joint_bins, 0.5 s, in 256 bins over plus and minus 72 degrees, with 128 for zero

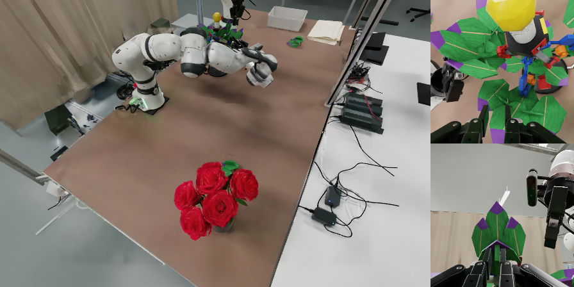R joints 3 72 42 -75 51 62 -119, 319 -55 282, -85 26 46, 29 96 -1, 16. L joints -25 -25 -34 -145 -40 148 94, 273 69 318, 15 -49 -86, -82 43 -38, 24. Camera 859 -1159 866, -32 51 -80, 86 50 -3

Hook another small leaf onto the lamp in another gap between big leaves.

128 128 128 128 128 128 128 48 128 128 128 128 128 128 128 70
